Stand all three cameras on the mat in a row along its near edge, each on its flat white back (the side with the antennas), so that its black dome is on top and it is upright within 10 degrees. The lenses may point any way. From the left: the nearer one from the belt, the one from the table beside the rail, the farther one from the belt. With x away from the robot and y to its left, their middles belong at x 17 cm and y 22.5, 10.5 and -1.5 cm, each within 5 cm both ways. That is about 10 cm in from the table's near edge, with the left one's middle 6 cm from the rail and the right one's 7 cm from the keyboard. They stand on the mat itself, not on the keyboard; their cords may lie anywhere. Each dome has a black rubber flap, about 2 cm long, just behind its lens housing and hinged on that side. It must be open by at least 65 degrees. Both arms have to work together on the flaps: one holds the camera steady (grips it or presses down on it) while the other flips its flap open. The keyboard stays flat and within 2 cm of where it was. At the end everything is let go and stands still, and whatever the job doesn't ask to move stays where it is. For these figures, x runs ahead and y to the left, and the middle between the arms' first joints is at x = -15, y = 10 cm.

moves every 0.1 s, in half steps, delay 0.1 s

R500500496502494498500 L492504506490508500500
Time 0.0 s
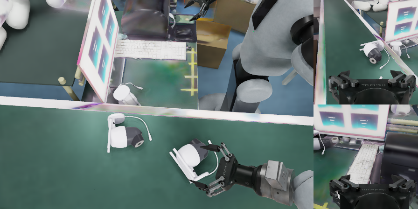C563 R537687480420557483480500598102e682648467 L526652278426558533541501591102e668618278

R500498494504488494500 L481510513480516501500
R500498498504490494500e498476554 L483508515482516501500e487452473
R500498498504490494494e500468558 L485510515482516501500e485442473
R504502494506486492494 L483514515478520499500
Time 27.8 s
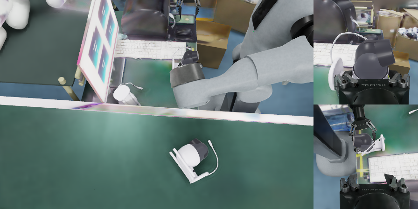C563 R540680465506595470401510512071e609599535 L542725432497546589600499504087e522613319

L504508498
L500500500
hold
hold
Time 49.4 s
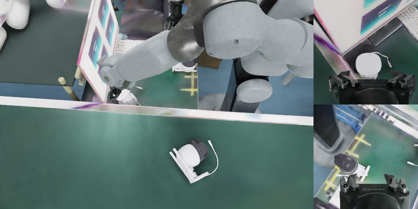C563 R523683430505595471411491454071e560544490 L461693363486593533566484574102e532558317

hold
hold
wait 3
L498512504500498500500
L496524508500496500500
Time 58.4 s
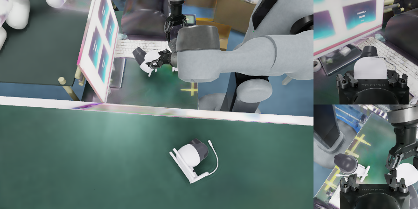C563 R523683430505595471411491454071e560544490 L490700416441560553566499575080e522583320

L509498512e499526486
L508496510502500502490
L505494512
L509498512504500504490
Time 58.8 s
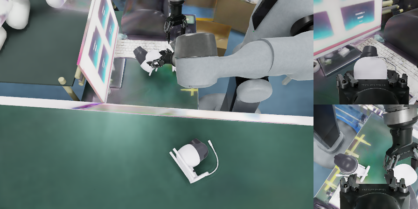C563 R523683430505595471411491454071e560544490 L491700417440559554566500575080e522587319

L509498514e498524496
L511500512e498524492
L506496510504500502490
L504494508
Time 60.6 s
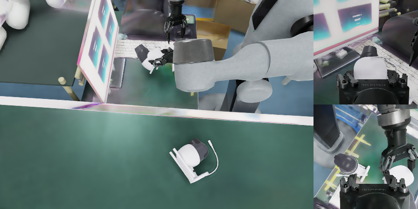C563 R523683430505595471411491454071e560544490 L493700420438556555567500575080e521591319

L502512498
L502512498
L500512498
L500512498e500514494
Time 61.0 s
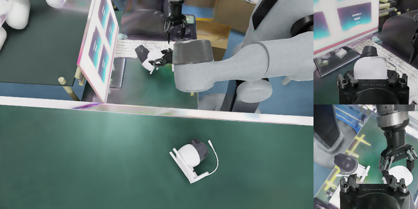C563 R523683430505595471411491454071e560544490 L493702420438556555567500575080e521592319

L500512500e500516494
L500512496
L496510496
L498512496
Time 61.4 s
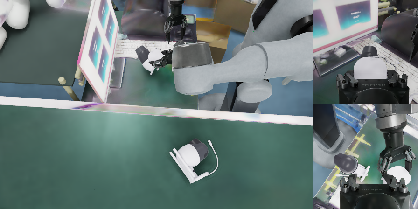C563 R523683430505595471411491454071e560544490 L494703421439556556567500574080e521594319

L498510496
L500512496
L500516496
L500516496
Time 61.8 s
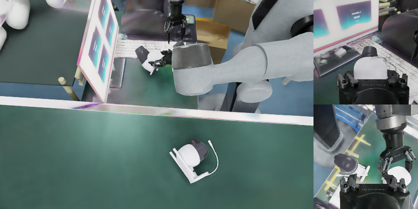C563 R523683430505595471411491454071e560544490 L493703421438555556567500574080e521595319

L500500500500500500490
L500500500
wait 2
L510504490
L521504483496500498490
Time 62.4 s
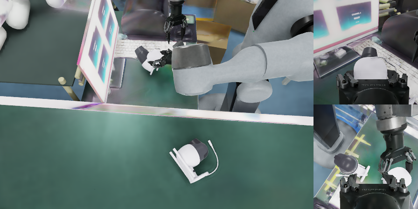C563 R523683430505595471411491454071e560544490 L493703421438555556567500574080e521595319

L527506479
L527506479496500498490
L521506481
L521504481
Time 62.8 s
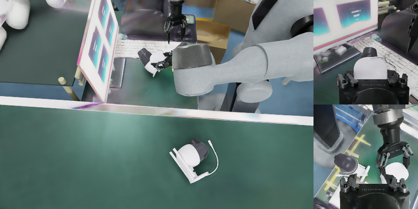C563 R523683430505595471411491454071e560544490 L497704418438556555567500574080e521594318

L525504479
L527504479
L527506481e505510482
L527506479e505512480
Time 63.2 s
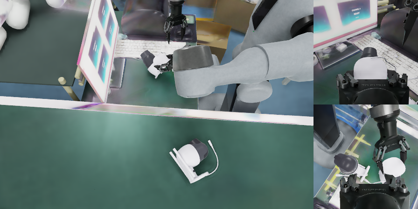C563 R523683430505595471411491454071e560544490 L501704415438556555567501574080e521594317

L521506485
L521506487
L525506483498500498490
L529508479
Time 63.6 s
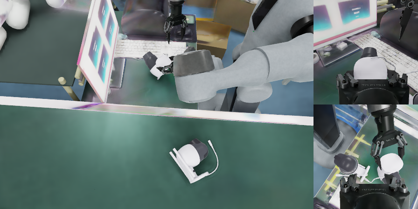C563 R523683430505595471411491454071e560544490 L504704412438556555567501574080e522595315

L531508479498500496490
L529508479
L525506483
L525508483496500496490e505508484
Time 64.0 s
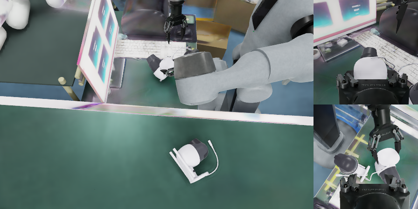C563 R523683430505595471411491454071e560544490 L509705409439557555567501574080e522595313

L527512481494500494490e505506482
L529514479494500492490
L531514479494500492490
L531514479494500494490
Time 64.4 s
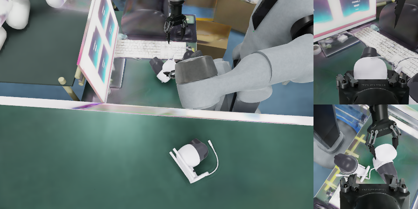C563 R523683430505595471411491454071e560544490 L513706406441561553567500574080e523596311

L529514481494500494490
L529518479492500492490
L531522477490498490490
L533526475490498490490
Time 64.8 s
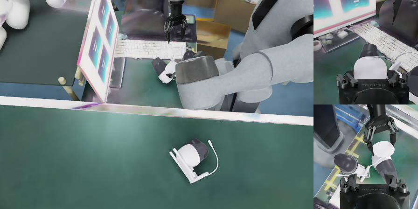C563 R523683430505595471411491454071e560544490 L516707403442564551566500575080e523595310

L535528475490498490490
L535530473489500488490
L535530473489500488490
L500500500500500500490
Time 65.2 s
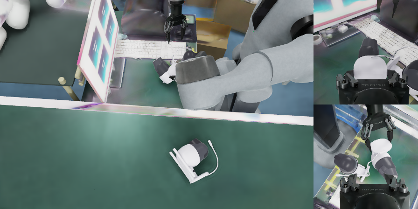C563 R523683430505595471411491454071e560544490 L520708401444568548565500576080e523595310

L500500500500500500490
hold
L504506494
hold
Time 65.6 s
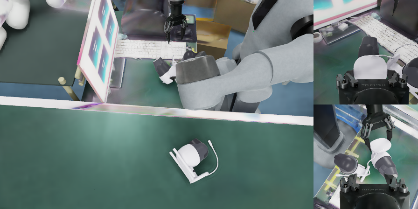C563 R523683430505595471411491454071e560544490 L520709400445569547565500576080e523595310

L510502492
L519502485
L525506481498500498490
L527510481496498496490
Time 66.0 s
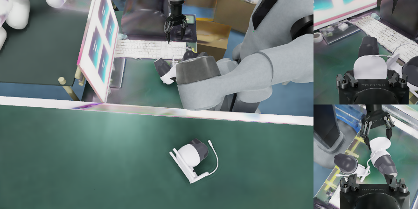C563 R523683430505595471411491454071e560544490 L522709399445568548566501576080e523595310

L527512483496498494490
L527516483494498492490
L529520481494498492490
L531522479494500492490
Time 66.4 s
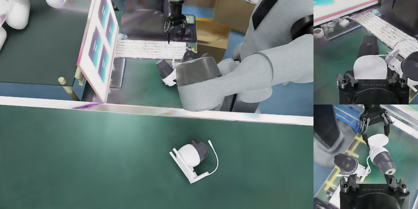C563 R523683430505595471411491454071e560544490 L525709397445570545564500577080e523596309

L531526477494500492490
L531528479494500492490
L531528479492500492490e495510512
L529528481494500494490e495510514
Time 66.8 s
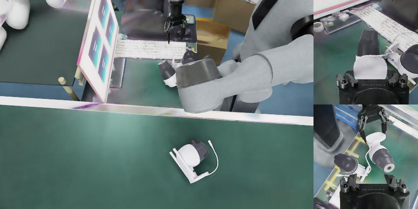C563 R523683430505595471411491454071e560544490 L529713394448573543564500577080e524597309

L521520487496500496490
L519520487496500496490
L518520489496500496490
L519522487494500496490
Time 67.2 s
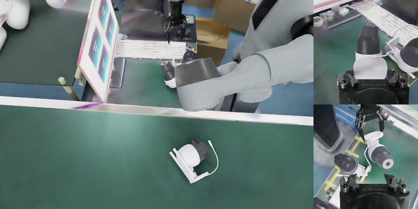C563 R523683430505595471411491454071e560544490 L531715392449575542563500577080e523598310

L516520489496500496490
L514520489496500496490
L514518489
L512516491496500496490
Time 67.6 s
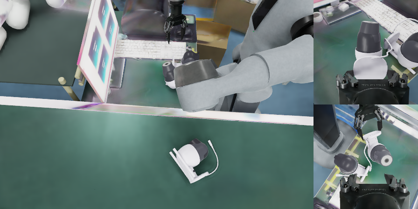C563 R523683430505595471411491454071e560544490 L533718391450577541563500578080e523600311

L512518491
L510518490
L510518492496500496490e495504514
L508516492e495502514
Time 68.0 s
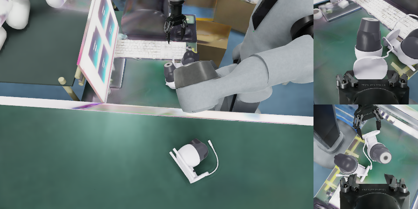C563 R523683430505595471411491454071e560544490 L535719390451578540563499578080e523601311

L506514494
L504512494
L504514494
L504514494496500498490
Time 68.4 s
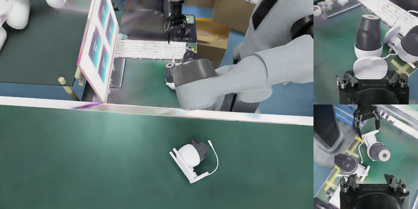C563 R523683430505595471411491454071e560544490 L536721389452579539563499578080e522601313

L504514492
L504514494
L504516492
L504514492498500498490
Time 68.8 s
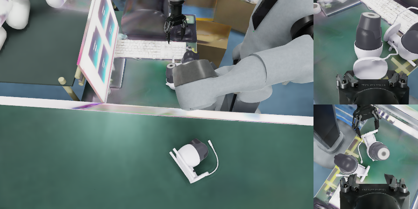C563 R523683430505595471411491454071e560544490 L537722388453579538563499578080e522602313

L502510494
L500508496
L498506496
L498506496
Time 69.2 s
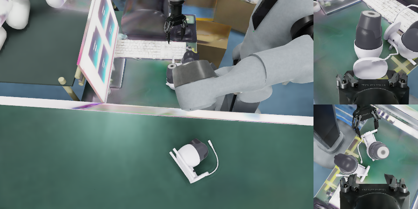C563 R523683430505595471411491454071e560544490 L538723388453580538563499578080e522603313

L498506496
L498506496
L498506496
L498506496
L498510496
L498514496
L498516498
L496514498
L496514498
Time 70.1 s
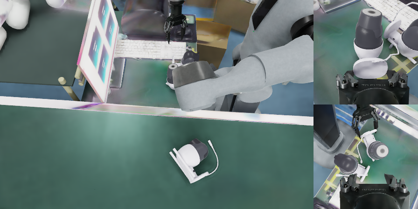C563 R523683430505595471411491454071e560544490 L538725388454580538563499578080e522604313

L496514496
L496516496
L496516496
L496516496
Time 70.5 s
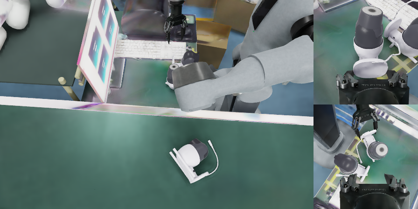C563 R523683430505595471411491454071e560544490 L538726388454580538563499578080e522605313

L496514496
L496516496
L496514496
L498514496
